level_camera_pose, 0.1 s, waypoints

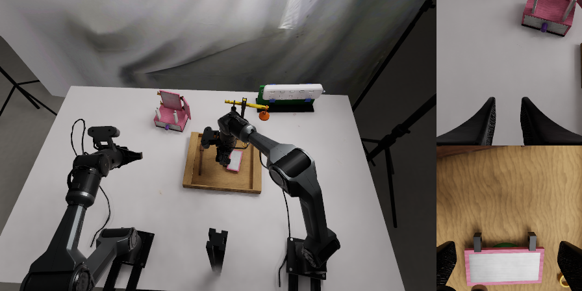R 28 859 476, -5 100 6, 22 -5 97, 92. L -312 704 388, -3 78 63, 100 0 4, 22. Camera 930, 0 86 51, 100 0 0
R507715369495600506522495597092 L422676347497578563600500504022

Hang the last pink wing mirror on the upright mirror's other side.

R507717369495600507524495597092 L422676347497578562600500504023
